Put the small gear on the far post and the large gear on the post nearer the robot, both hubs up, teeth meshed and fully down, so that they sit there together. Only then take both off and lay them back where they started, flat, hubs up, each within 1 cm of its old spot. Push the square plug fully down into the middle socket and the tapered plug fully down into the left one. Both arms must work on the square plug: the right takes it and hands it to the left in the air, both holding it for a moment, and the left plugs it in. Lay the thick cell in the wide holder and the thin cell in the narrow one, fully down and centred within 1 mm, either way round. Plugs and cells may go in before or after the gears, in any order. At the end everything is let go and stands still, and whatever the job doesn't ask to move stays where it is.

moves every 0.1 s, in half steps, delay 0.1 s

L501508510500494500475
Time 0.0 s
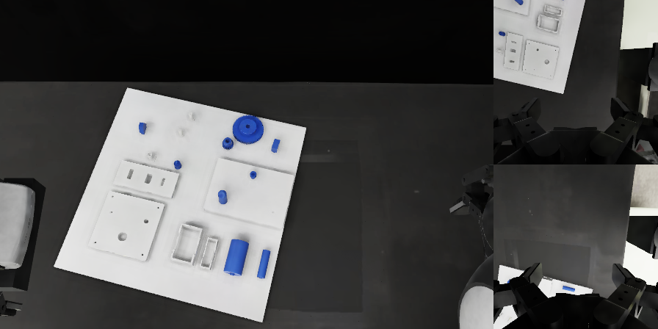C568 R564631275501600503502503400085e567549155 L438633271500600500501500400085e440549153

L503516522500490500475
L507538551500474500478
L512560575498462500488
L518588607496448500500
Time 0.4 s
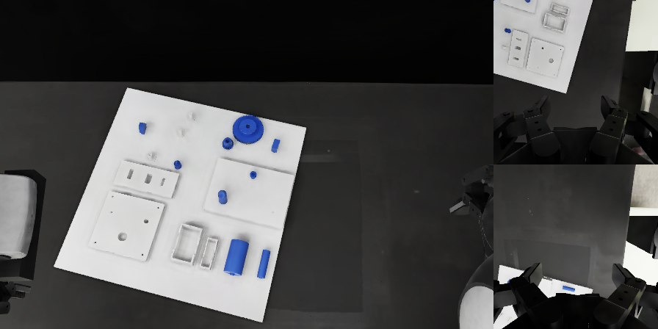C568 R564631275501600503502503400085e567549155 L438635275500600503510503401060e441547158

L522606630494438498500
L527624654492428498500
L528636670492422496500
L531646684492416496500
